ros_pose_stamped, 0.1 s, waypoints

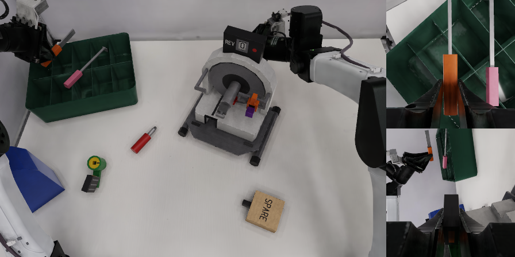R 529 -32 157, 39 88 -26, -10 -24 -97, 16. L 555 456 143, 68 -26 -68, -41 -91 -7, 16. Camera -3 6 703, 50 7 -86, 4 -100 -5
right_pose: {position: {x: 0.5290, y: -0.0316, z: 0.1572}, orientation: {x: -0.777, y: 0.162, z: -0.125, w: 0.595}}
right_gripper: {position: 0.0160}
left_pose: {position: {x: 0.5547, y: 0.4559, z: 0.1429}, orientation: {x: 0.893, y: -0.209, z: 0.396, w: 0.053}}
left_gripper: {position: 0.0159}

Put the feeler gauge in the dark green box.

right_pose: {position: {x: 0.5290, y: -0.0315, z: 0.1576}, orientation: {x: -0.777, y: 0.161, z: -0.126, w: 0.595}}
right_gripper: {position: 0.0032}
left_pose: {position: {x: 0.5530, y: 0.4554, z: 0.0989}, orientation: {x: 0.905, y: -0.200, z: 0.367, w: 0.075}}
left_gripper: {position: 0.0000}
